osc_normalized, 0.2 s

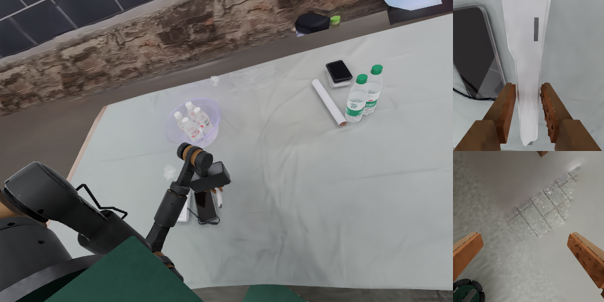R 448 -430 -43, 41 -2 -91, -3 -100 1, 72. L 401 454 101, 0 0 -100, 68 -73 0, 20. Base. Head 36 59. Camera 265 31 833, 32 53 -79, 54 -79 -31

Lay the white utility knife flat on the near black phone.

[0.000, 0.000, 0.000, 0.000, 0.000, 0.000, -1.00, -0.028, 0.057, 0.000, -0.004, 0.000, 0.055, 0.86, 0.000, 0.000, 0.000, 0.000, 0.000]
